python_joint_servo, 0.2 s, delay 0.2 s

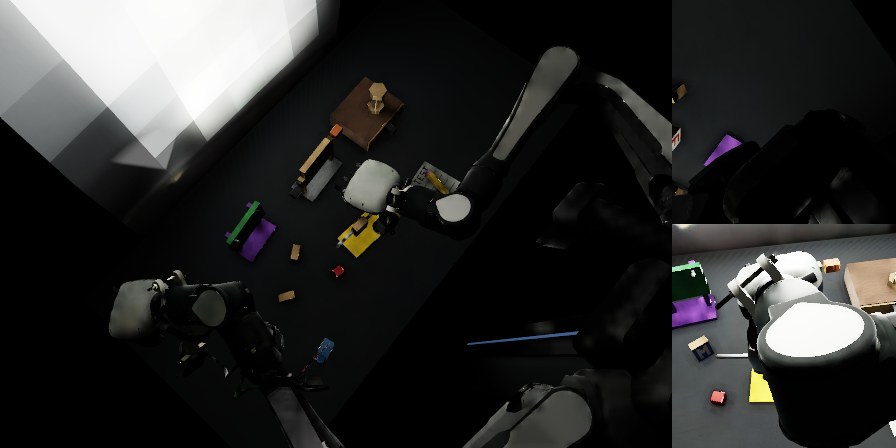R joints -8 -101 49 -74 -85 29, 373 68 145, 4 57 -82, 100 -9 -1, 37, tips -48 -103 66, -48 -40 72, -30 -74 2, -42 -74 -12, -52 -71 -29. L joints 7 -43 79 62 57 -3, 517 448 208, 13 -12 -98, 69 72 0, 29, tips 11 -97 78, 11 -42 79, 18 -73 14, 36 -72 6, 55 -70 -2. Camera 239 317 1011, 19 -21 -96, -76 -65 0
right.servo_j([-0.138, -1.762, 0.851, -1.291, -1.480, 0.507])
right.gripper.move(0.037)
right.move_thumb(-0.048, -0.103, 0.066)
right.move_index(-0.048, -0.040, 0.072)
right.move_middle(-0.030, -0.074, 0.002)
right.move_ring(-0.042, -0.074, -0.012)
right.move_little(-0.052, -0.071, -0.029)
left.servo_j([0.128, -0.751, 1.384, 1.089, 1.000, -0.047])
left.gripper.move(0.029)
left.move_thumb(0.011, -0.097, 0.078)
left.move_index(0.011, -0.042, 0.079)
left.move_middle(0.018, -0.073, 0.014)
left.move_ring(0.036, -0.072, 0.006)
left.move_little(0.055, -0.070, -0.002)

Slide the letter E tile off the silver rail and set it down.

right.servo_j([-0.186, -1.784, 0.887, -1.329, -1.463, 0.532])
right.gripper.move(0.034)
right.move_thumb(-0.048, -0.103, 0.067)
right.move_index(-0.048, -0.039, 0.072)
left.servo_j([0.129, -0.754, 1.386, 1.089, 1.000, -0.050])
left.gripper.move(0.036)
left.move_thumb(0.011, -0.096, 0.078)
